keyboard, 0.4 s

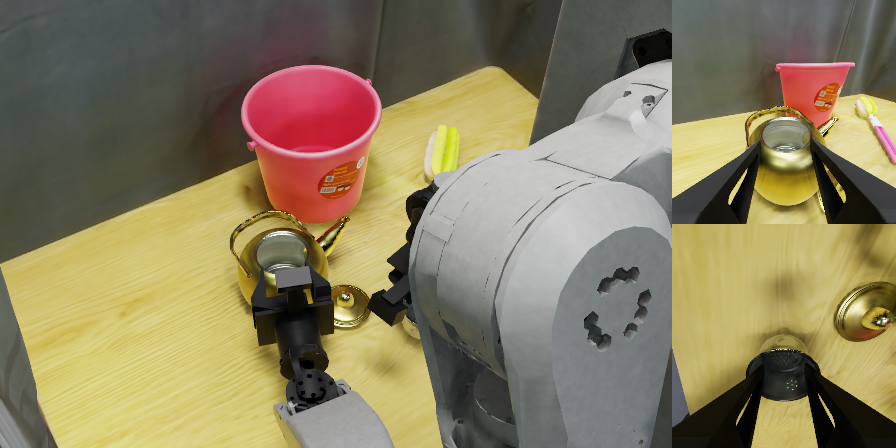R 128 959 676, 0 100 -1, -72 0 70, 47. L -69 918 702, -19 5 98, 98 0 19, 59. Camera 1014, 0 76 65, 100 0 0

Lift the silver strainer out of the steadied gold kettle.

R> d1 f9 z18
